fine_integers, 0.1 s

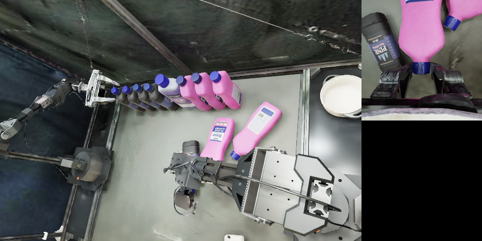R 46 -147 87, 0 12 -99, -12 -99 -12, 30. L 301 238 208, -2 -91 -40, -99 6 -9, 53. Camera 0 -500 823, 24 54 -81, 16 -84 -51
4621,-14724,8732,-30178,1864,178,3025,30135,23817,20810,14241,-16094,10274,5334

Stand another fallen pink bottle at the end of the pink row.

5416,-14161,10823,-29826,2319,1497,0,29382,22914,21553,14041,-16827,10216,5434
